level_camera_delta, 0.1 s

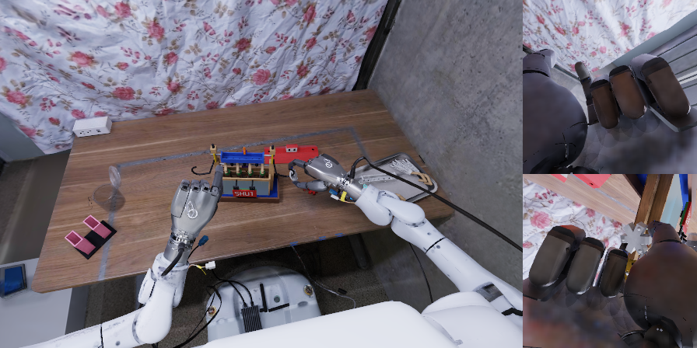R 110 725 489, -62 72 31, 23 55 -80, 32, tips -46 -135 237, -48 -182 242, -20 -140 138, -1 -142 133, 16 -150 128. L -109 540 366, -1 30 95, 1 -95 30, 26, tips -84 144 212, -83 182 217, -43 153 124, -25 150 119, -9 162 112. Camera 878, 0 83 57, 100 0 0

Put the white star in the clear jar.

R502494502507496492468t500501500i500501500m500500500r500500500 L500500500500500500502i500500500
